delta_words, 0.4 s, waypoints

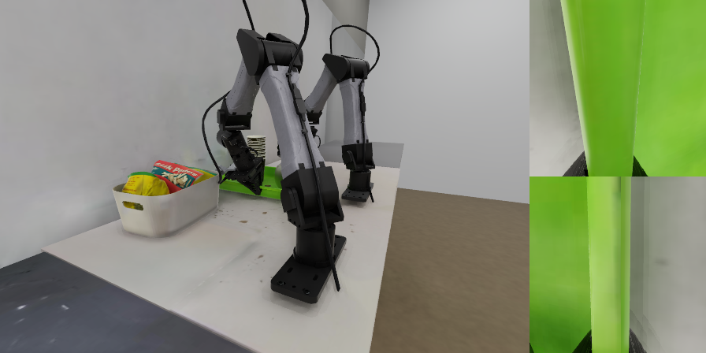R 109 239 1018, -37 90 -24, 45 40 80, 11. L -20 238 789, 37 90 22, 45 -38 81, 11. Camera 265, 0 24 97, 100 -1 0

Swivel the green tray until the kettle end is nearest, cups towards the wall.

R left 1 up 4 away 1 ccw 1 open 29 L up 5 near 6 tipnear 1 tipright 1 open 29
